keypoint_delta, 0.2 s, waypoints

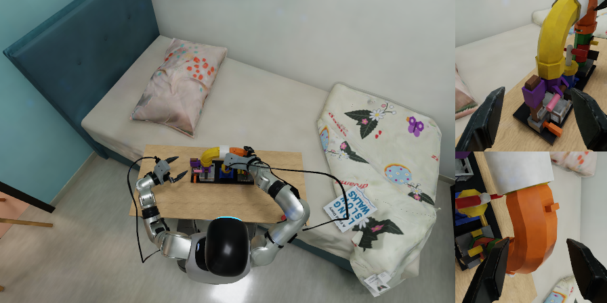R 81 895 481, -29 60 74, 27 -69 67, 60. L -178 937 451, 78 13 61, 59 18 -79, 69. Camera 1226, 2 87 48, 100 -2 0

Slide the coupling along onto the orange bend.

R551507479446474491474484500 L580435511466592491502530497
